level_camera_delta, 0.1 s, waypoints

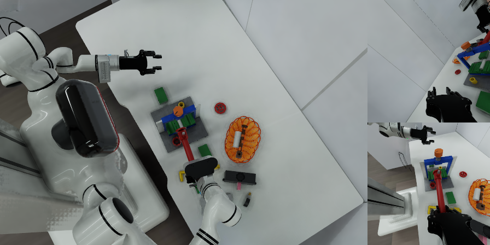R 29 1234 174, -22 87 45, 95 8 31, 22. L -103 1201 558, 99 13 7, -4 71 -70, 36. Camera 1347, -1 96 27, 100 1 0

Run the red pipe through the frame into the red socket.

R497513507502496497478 L500500500500500500501
